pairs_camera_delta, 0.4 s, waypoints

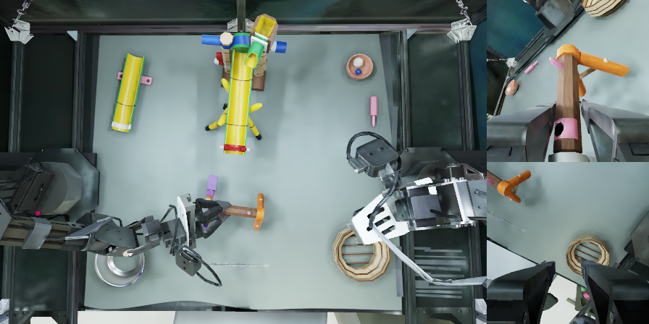R 223 104 586, -13 23 96, 89 -39 22, 27. L -39 110 743, 90 -21 38, -9 77 64, 22. Camera 854, 0 -7 -100

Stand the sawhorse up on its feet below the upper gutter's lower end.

R: position x=+0 y=+0 z=+0 rotation rx=+0.0 ry=+0.0 rz=+0.1 grip=+1 | L: position x=-7 y=-9 z=+12 rotation rx=+1.0 ry=+0.4 rz=-1.6 grip=-22
